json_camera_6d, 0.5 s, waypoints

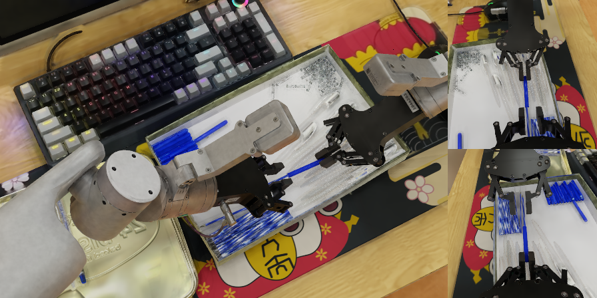R 137 11 849, -79 54 31, -42 -83 37, 5. L 67 36 813, 69 -5 72, 43 83 -35, 16. Camera 828, 0 -40 -91
{"right": {"position": [0.137, 0.011, 0.849], "rotation": [-0.452, -0.161, -0.877, -0.423, -0.827, 0.370], "gripper": 0.005}, "left": {"position": [0.067, 0.036, 0.813], "rotation": [0.582, -0.554, -0.595, 0.432, 0.831, -0.351], "gripper": 0.016}}

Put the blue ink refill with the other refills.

{"right": {"position": [0.137, 0.012, 0.849], "rotation": [-0.454, -0.161, -0.876, -0.424, -0.826, 0.372], "gripper": 0.000}, "left": {"position": [0.065, 0.037, 0.827], "rotation": [0.581, -0.554, -0.596, 0.432, 0.831, -0.351], "gripper": 0.016}}
